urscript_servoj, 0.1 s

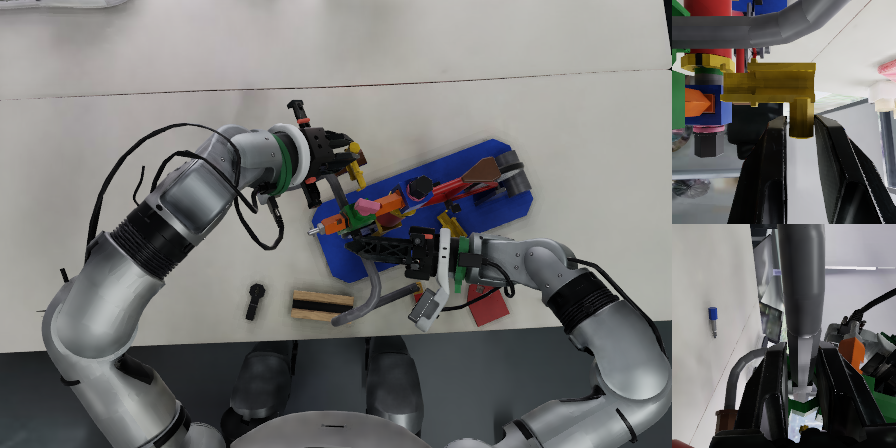R joints -79 -75 88 -1 -27 -44 -34, 248 -21 191, 9 99 -9, -6 10 99, 12. L joints -125 50 -103 17 80 -35 32, 357 -10 230, 29 -66 -69, 92 40 0, 12. Camera 176 -7 862, 15 2 -99, 3 -100 -1
servoj([-1.3781, -1.3101, 1.5311, -0.0224, -0.4773, -0.7721, -0.5952]) # right
rq_move(217) # right
servoj([-2.1744, 0.8649, -1.8044, 0.3027, 1.4006, -0.6058, 0.5640]) # left
rq_move(217) # left

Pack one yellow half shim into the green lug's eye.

servoj([-1.3188, -1.2317, 1.5303, 0.0833, -0.4880, -0.8136, -0.7432]) # right
rq_move(255) # right
rq_move(255) # left
